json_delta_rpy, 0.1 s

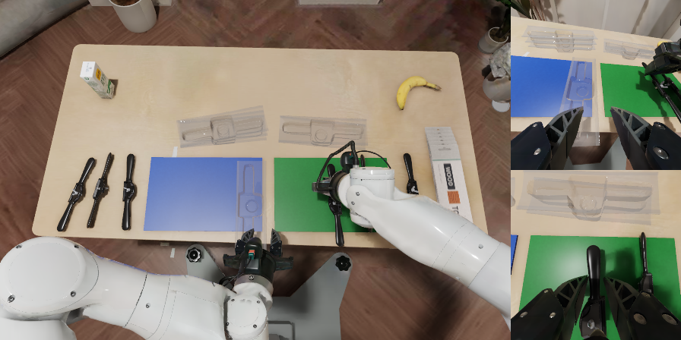R 511 -145 47, 33 7 -94, 8 -100 -4, 24. L 371 32 82, 73 -8 -68, 2 -99 14, 42. Camera 293 32 854, 29 3 -96, 7 -100 -1

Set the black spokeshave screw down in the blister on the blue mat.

{"right": {"position": {"x": 0.6, "y": 4.6, "z": 6.2}, "rotation": {"roll": 3.6, "pitch": 0.3, "yaw": -0.3}, "grip": 0.00}, "left": {"position": {"x": 1.4, "y": -1.1, "z": 4.0}, "rotation": {"roll": -3.6, "pitch": 1.0, "yaw": -1.0}}}
